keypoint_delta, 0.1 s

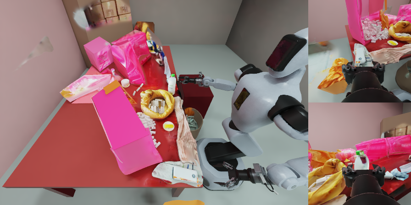R 259 753 1129, -93 14 34, 35 10 93, 90. L 353 808 226, -77 60 21, 27 2 96, 90. Camera 948, 0 70 72, 100 0 0

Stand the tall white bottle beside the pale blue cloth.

R472505509
